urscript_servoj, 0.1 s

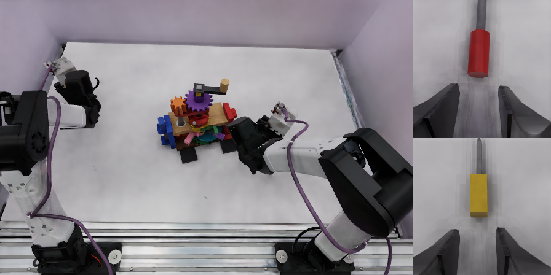R joints 34 104 44 4 62 53, 356 -226 33, 71 -58 -40, -63 -78 1, 26. L joints 4 124 62 38 -37 -15, 509 436 34, 68 65 -33, 69 -72 0, 29. Camera -2 3 704, 46 -3 -89, 0 -100 3
servoj([0.5968, 1.8164, 0.7598, 0.0669, 1.0748, 0.9261]) # right
rq_move(178) # right
servoj([0.0642, 2.1606, 1.0742, 0.6616, -0.6453, -0.2641]) # left
rq_move(168) # left

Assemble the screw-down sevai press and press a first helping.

servoj([0.5976, 1.8121, 0.7625, 0.0655, 1.0841, 0.9295]) # right
rq_move(175) # right
rq_move(169) # left
